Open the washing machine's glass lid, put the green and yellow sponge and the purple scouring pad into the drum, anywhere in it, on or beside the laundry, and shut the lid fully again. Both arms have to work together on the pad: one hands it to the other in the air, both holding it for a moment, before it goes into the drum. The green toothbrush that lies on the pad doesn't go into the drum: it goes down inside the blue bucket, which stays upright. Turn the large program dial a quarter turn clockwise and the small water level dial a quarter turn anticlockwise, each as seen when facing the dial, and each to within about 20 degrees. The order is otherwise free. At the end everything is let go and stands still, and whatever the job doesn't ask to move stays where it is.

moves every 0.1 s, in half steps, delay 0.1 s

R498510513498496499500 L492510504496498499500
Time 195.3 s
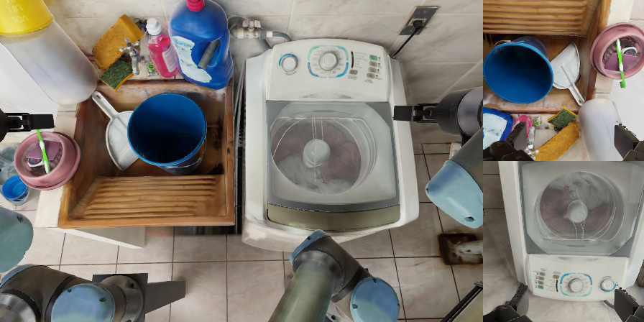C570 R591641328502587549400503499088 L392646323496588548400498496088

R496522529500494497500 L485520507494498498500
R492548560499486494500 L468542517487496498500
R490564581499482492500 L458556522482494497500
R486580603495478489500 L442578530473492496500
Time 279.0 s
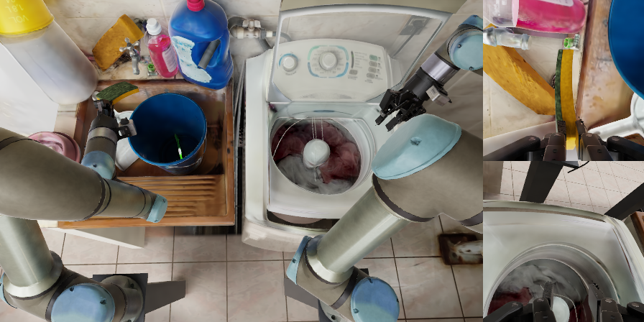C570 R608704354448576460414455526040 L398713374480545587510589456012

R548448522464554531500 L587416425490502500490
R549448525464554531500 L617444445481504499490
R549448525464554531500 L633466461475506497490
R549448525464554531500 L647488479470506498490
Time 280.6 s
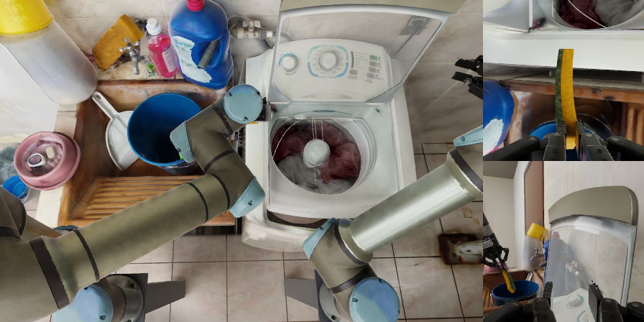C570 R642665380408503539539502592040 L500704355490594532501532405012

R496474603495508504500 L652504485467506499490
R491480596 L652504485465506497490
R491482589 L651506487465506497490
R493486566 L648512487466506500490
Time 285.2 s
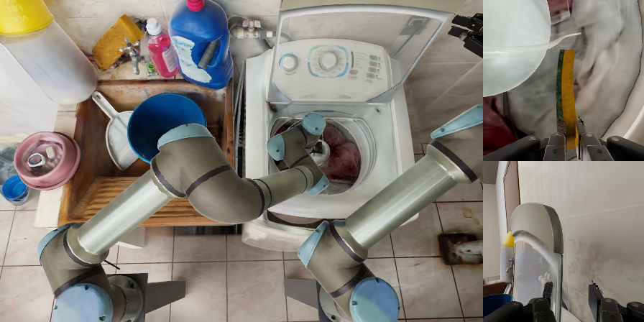C570 R640659404409502542542505591040 L554798349494599485493484402012

L498526496
L498530496
L498536496
L501542496
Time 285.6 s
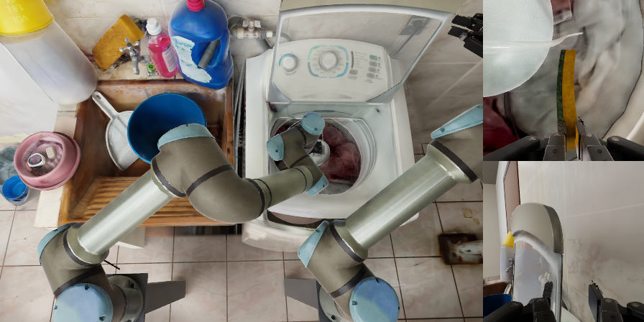C570 R640659404409502542542505591040 L553799349494599485493484402012

L503544495
L500500500
L500500500
L494474498
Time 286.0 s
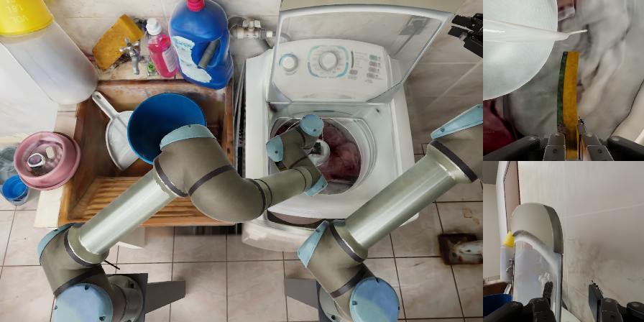C570 R640659404409502542542505591040 L553801349494599484493484402012

L500480500
L502490501
hold
hold
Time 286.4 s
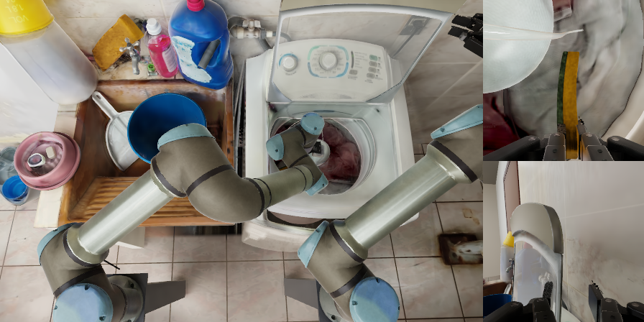C570 R640659404409502542542505591040 L553799349493599484493484402012

L500496500500500500525
L500496500500500500525
L500494500500500500525
L500494500501500498513
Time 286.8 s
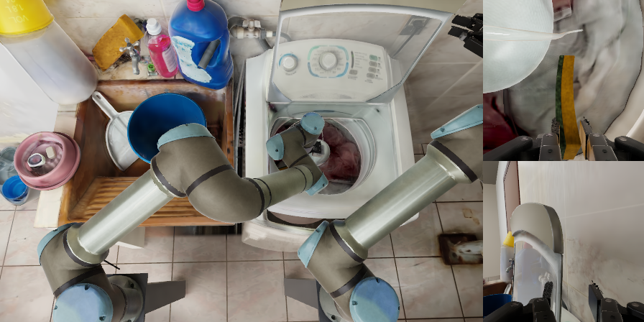C570 R640659404409502542542505591040 L553799349493599484493484402035

L500492500
L500494500
L503480500
L502468497
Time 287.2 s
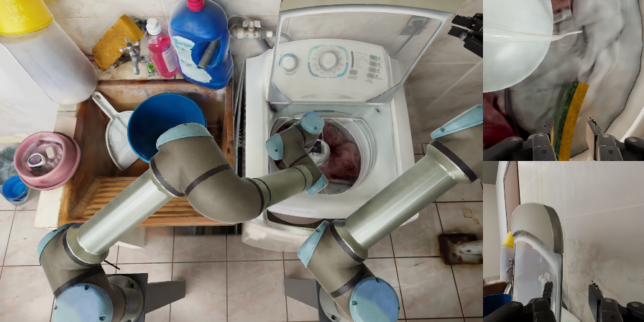C570 R640659404409502542542505591040 L553798349494599485492484402037

L503444495
L503432495
L503404495
L501386496
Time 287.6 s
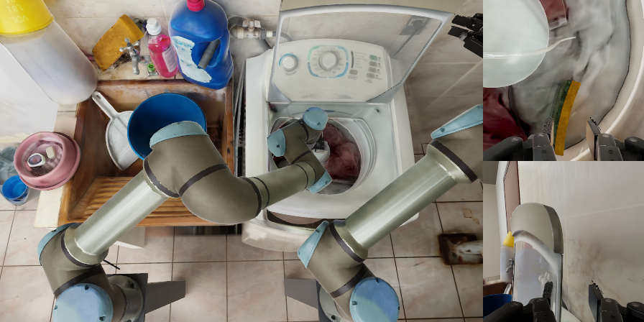C570 R640659404409502542542505591040 L554785349494599485493484402037

L500372497
L500372497
R486500500 L501374498
R474502499 L503372500
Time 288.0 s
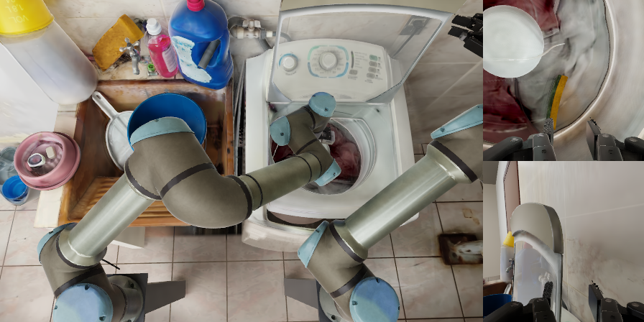C570 R640660404409502542542505591040 L553762348494599485493484402037

R461498500 L503372500
R458496500 L501372498
R461496500 L501388498
R466498500 L501404498
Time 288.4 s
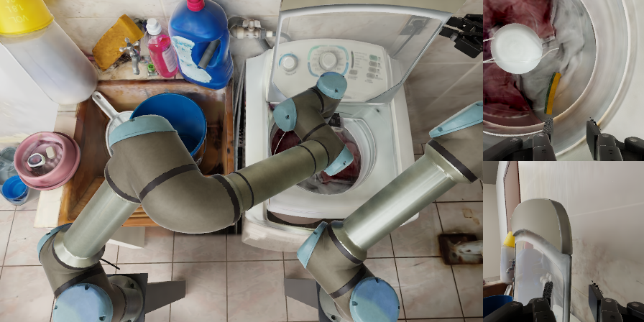C570 R633660404409502542542505591040 L553739348494599485493484402037

R481496499 L503434500
R491496499 L503452500
L501478498
L501490498
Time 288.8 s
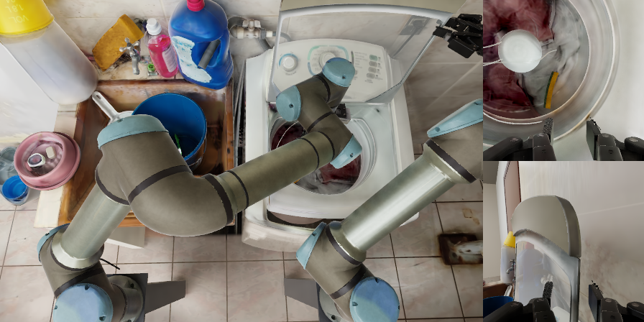C570 R630660404409502542542505591040 L553730348494599485493484402037

hold
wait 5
L492484497502500501506
L483470493502500501506
L458438483500500500506
